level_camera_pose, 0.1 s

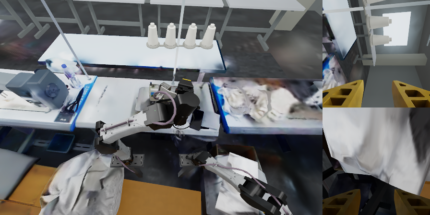R 556 905 -83, 9 88 46, -31 46 -83, 35. L 107 439 400, 22 10 97, 10 -99 8, 29. Camera 929, 1 84 54, 100 -2 0
R639726229509588546469546417035 L527610350522510597510401508029

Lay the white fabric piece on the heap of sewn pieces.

R639725229509589546469546417035 L527610350522510597510401508030
